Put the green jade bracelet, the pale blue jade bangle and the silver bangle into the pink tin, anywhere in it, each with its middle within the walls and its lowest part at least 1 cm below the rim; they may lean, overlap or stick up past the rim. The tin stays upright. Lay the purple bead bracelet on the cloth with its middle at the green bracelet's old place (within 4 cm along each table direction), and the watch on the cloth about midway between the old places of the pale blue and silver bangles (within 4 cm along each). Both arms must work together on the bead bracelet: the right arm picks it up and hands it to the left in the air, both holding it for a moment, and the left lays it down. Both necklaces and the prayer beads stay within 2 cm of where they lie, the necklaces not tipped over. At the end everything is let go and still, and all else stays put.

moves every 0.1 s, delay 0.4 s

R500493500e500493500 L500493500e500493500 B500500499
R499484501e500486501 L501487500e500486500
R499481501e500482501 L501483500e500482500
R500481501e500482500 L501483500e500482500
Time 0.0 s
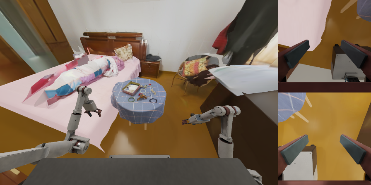C541 R602661332500596527600501499079e617648256 L398660350499600497600501500078e392637289 E500541

R500482500e500482500 L501483499e500482500
R499482500e500482500 L501483499e500483500
R499481501e499482501 L501483500e500482500
R499481501e499482501 L501483500e500482500
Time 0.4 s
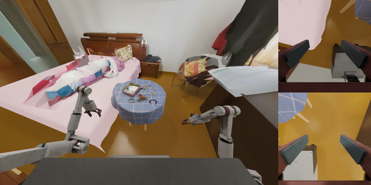C540 R603663332500596527600501499079e618651256 L399662351499600497600501500078e393640289 E500541

R499482500e500482500 L501482500e500482500
R500481500e500482500 L501482500e500482500
R500481501e500482501 L501483500e500483500
R499481501e500482501 L500483500e501483500
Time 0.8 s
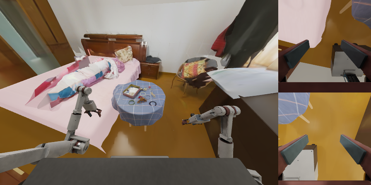C541 R601667335500596527600501499079e617655259 L397667353499600497600501500078e391644291 E500541

R499482501e500483501 L500483500e500483500
R500482500e500482500 L501483500e500482500
R500481500e500482500 L501483500e500482500
R499481501e500482501 L501482500e500482500
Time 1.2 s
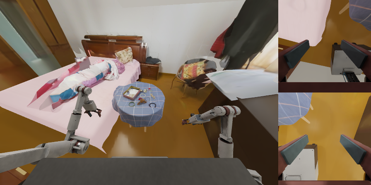C542 R604664330500596527600501499079e620652254 L400664347499600497600501500078e394641286 E500541

R499481501e499482501 L500482500e500482500
R499482500e499482500 L500482500e500482500
R499482500e500482500 L501483500e500483500
R500481501e500482501 L501483500e500483500
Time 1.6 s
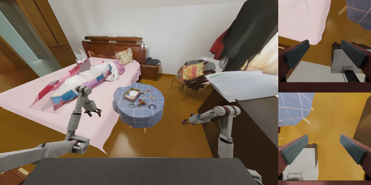C541 R604661334500596527600501499079e620649257 L400660351499600497600501500078e394637290 E500541

R500485501e500486501 L500487500e500486500
R499492500e500493500 L500493500e500493500
R499498501e499497498 Le501498499
Re499497498 Le501498498
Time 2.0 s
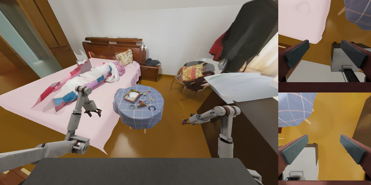C541 R603662333500596527600501499079e619651256 L399662351499600497600501500078e393640289 E500541

Re499497497 Le500498498
Re499497498 Le500498498
hold
hold
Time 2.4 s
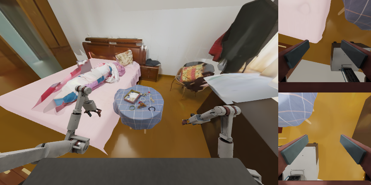C541 R601659333500596527600501499079e616648258 L397659352499600496600501500078e391636291 E500541

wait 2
B505499502
B509498505
B514498507
B517497507
B519496509
B519496509
B519496509
B519496509
B519496509
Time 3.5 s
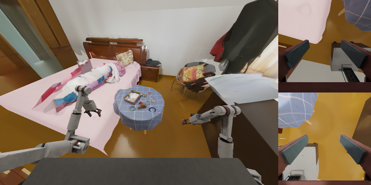C541 R601661333500596527600501499079e616649258 L397660352499600496600501500078e391638291 E500541

B519496509
B519496509
B519495509
B519495509
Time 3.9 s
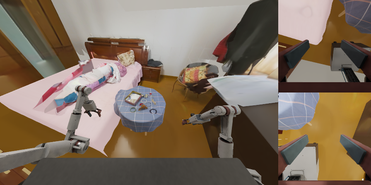C541 R602663331499596527600501500079e618652256 L398663348499600496600501501078e392640287 E500541

B519495509
B519496510
B519496510
B519496509
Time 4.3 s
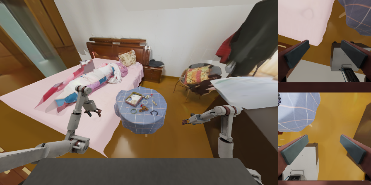C540 R602662330500596527600501499079e618651254 L399662347499600496600501500078e393639286 E500541

B519496509
B519496509
B519496509
B519496509
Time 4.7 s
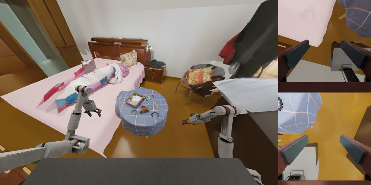C542 R603666331499596527600501499079e619654256 L399665348499600496600501501078e394643287 E500541

B519496509
B519495509
B519495509
B519495509
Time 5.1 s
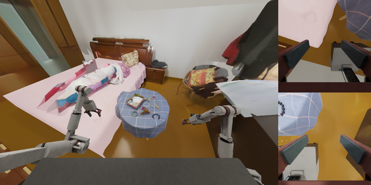C541 R601662334500596527600501498079e617650258 L397662353499600496600501500078e391639292 E500541

B519496509
B519496509
B518496509
B518496510
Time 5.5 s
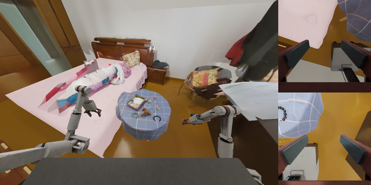C542 R601667327500596527600501499079e617656251 L398667345499600496600501500078e392644284 E500541

B518496510
B519496509
B519496509
B519495509
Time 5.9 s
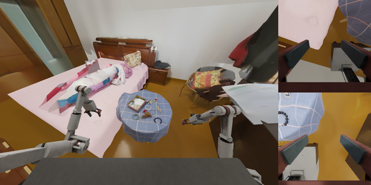C541 R603661331499596527600501499079e619650256 L399661349499600496600501501078e393638288 E500541

B519495509
B519495509
B519496509
B519496509
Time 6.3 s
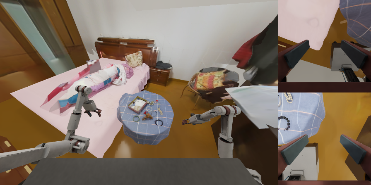C541 R601662332500596527600501498079e617651256 L398662351499600496600501500078e392639290 E500541

B519496509
B519496509
B519496509
B519496509
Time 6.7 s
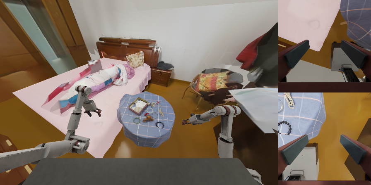C540 R601662333499596527600501500079e617651258 L397662350499600496600501501078e391639289 E500541

B519495509
B518495510
B518495509
B518496509
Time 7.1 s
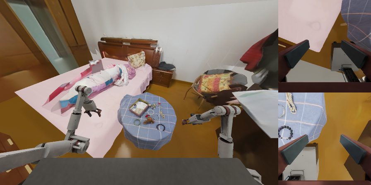C540 R603660337499596527600501499079e619649262 L399660354499600496600501501078e393637293 E500541

B519496509
B519496509
B519496509
B519496509
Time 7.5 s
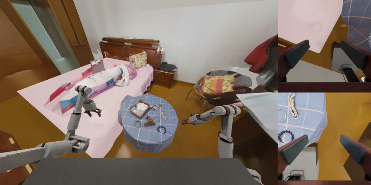C541 R602663332500596527600501498079e617651257 L398662352499600496600501499078e392640291 E500541

B519496510
B519496509
B514497507
B509498504
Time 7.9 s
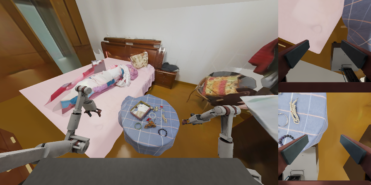C541 R601662331500596527600501499079e617650256 L398661350499600496600501500078e392639289 E500541

hold
hold
hold
hold
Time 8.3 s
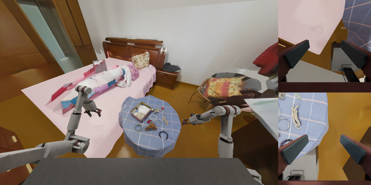C541 R601661333500596527600501499079e617649257 L398660352499600496600501500078e392638291 E500541

R492501496498501500460 L512501498500500500460
R483503492496501500460 L523502496500501500460
R468506486494501500465 L542503492501502500465
R457509481492502500484 L558504489501502500484
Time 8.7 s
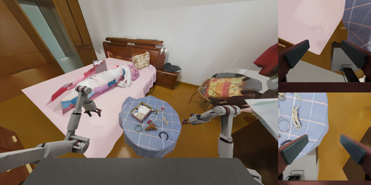C541 R601661333500596527600501498079e616649258 L398660352499600496600501500078e392638291 E500541

R450510479491502501500 L566505488
R448511478490503501500 L566505488500502499500
R450513479490502500500 L567505487501503499500
R452515480491502500500e470501501 L566505488
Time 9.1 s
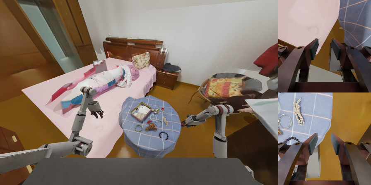C541 R592663328501598520600500496035e611650260 L410661350499600497600501499034e400639290 E500541

R465513485493501501500 L567505487500502500500
R477511490495500500500 L567505487500503500500
R489506495 L565505488e521495500
R496501498 L566505487501502500500e517493504
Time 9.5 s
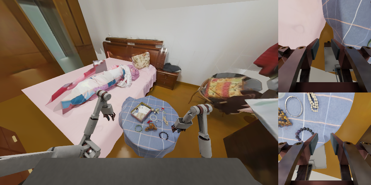C541 R572668319501600506600500491034e597651262 L438663345500600499600500497033e416641286 E500541

L561507489501503500500
L562509489501503500500
L545511490e509494505
L529512493e495496510
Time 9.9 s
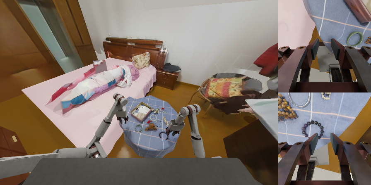C541 R563672316501600500600499491034e591652262 L467666339500600499600500495033e430640284 E500541

L511508499
L502501500
hold
hold
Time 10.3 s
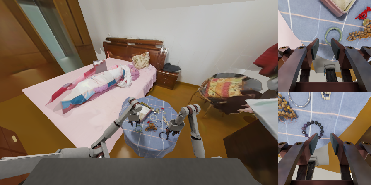C541 R563672316501600500600499491034e591652262 L489670335500600500600500492033e437638285 E500541

R496510502 L499512500
R492520505 L498524501
R495527501 L497527500e480505502
R498530499 L498525500e479503505
R500523498 L497518501
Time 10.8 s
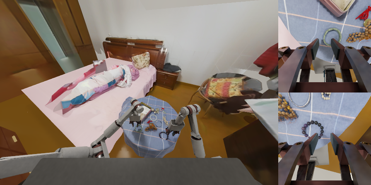C541 R563672316501600500600499490034e591652261 L490672335500600501600500492033e435638286 E500541

R501515498 L498513500
R501507499500500500466 L500507500500500500468
R500502499500500500466 L500502499500500500468e495499503
R500500500500500500478 L500499499500501500480e496499503
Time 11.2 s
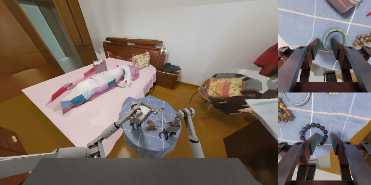C541 R560683318500600501600500490034e591653255 L490682335500600500600500492033e429639286 E500541

R500500499500500500489 L499499501500501500494
R500500500500500500489 L500500500500500500494
R500500500500500500489 L500500500500500500494
hold
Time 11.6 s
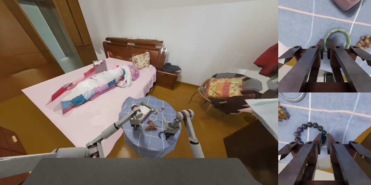C541 R560685317500600501600500490012e591654253 L490685335500600500600500491007e427640286 E500541

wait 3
R500490500 L500487500
R500480500 L500475500
R499465500500500501490 L502458503500503499494
R499453502500501502490 L501447505500505499494
R488459507501502503490 L503458521501507500494e501473535
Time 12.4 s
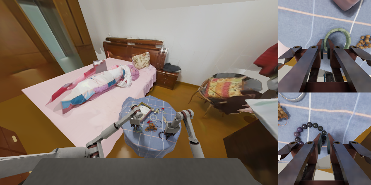C541 R560685317500600500600500490012e591653254 L489684335499600500600501491007e428639287 E500541

R478469510502502504490 L505475535501509500494e494468541
R463483513501501505490 L503488554501511500494
R451493517501502506490 L505495565501512500494
R445497517501502506490 L503502561500510501494
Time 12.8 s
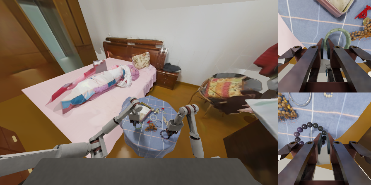C541 R561671316499600499599501489012e588651262 L490668337500600500599500485007e431633294 E500541

R443498517501502506490 L503506553500509501494e497460532
R444499516501502506490 L502523533500508500494e493477519
R447499515501502506490e479491509 L498539517501507501494
R460499511500501504490e491493511 L498538504500504501494
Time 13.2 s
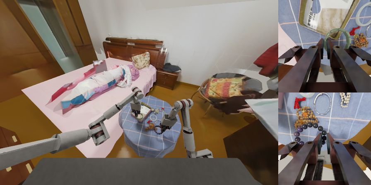C541 R544665323492600501599508485012e576648269 L492664359500600500595500468007e430620310 E500541

R474499508500500502490 L499528499
R487499504 L500520499
R497499501 L500515499
Re509500505 L500507500
